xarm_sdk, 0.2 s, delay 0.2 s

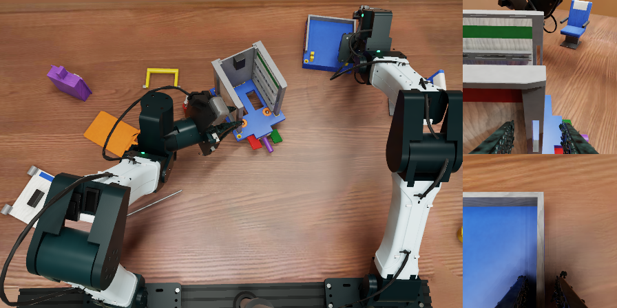R 605 -286 40, 70 -11 -71, -15 -99 0, 16. L 362 30 143, 41 -88 -26, -91 -42 0, 28. Camera 18 46 899, 33 -1 -95, -3 -100 0
right.set_servo_cartesian([605.5, -285.7, 39.9, -179.9, -45.0, -8.9])
right.set_gripper_position(150)
left.set_servo_cartesian([361.6, 30.2, 143.2, 179.8, -74.7, -64.9])
left.set_gripper_position(269)

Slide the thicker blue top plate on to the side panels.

right.set_servo_cartesian([605.4, -285.7, 39.8, -179.9, -44.9, -8.9])
right.set_gripper_position(141)
left.set_servo_cartesian([363.6, 30.0, 145.1, 179.8, -74.7, -64.4])
left.set_gripper_position(229)
